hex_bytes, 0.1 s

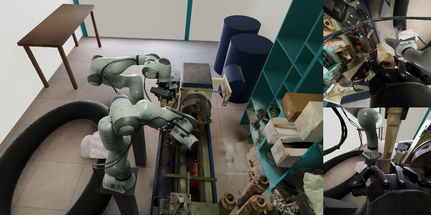R 38 1138 939, -46 38 80, 87 0 49, 49. L 13 1013 1051, -1 100 5, -91 -3 41, 61. Camera 1706, 0 72 70, 100 0 0

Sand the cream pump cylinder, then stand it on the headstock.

8C682A8197928C3829E6C800800800800800800C06
